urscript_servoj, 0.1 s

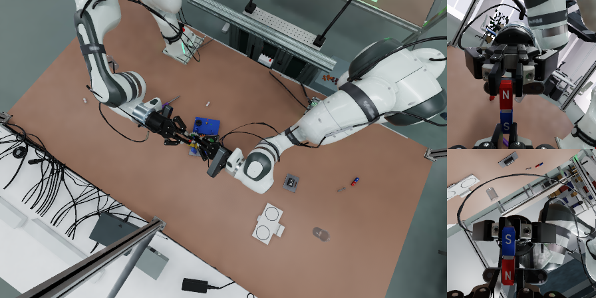R joints 2 23 30 -109 94 122 78, 528 -4 330, -5 99 -12, -86 2 51, 20. L joints -23 23 -5 -113 -101 113 106, 500 8 284, -8 -99 -11, -85 1 52, 11. Camera 594 201 971, -16 -10 -98, -51 86 -1
servoj([0.0270, 0.4057, 0.5306, -1.9088, 1.6465, 2.1281, 1.3535]) # right
rq_move(197) # right
servoj([-0.4055, 0.4062, -0.0860, -1.9722, -1.7631, 1.9670, 1.8427]) # left
rq_move(223) # left

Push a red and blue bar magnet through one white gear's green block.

rq_move(254) # right
rq_move(255) # left
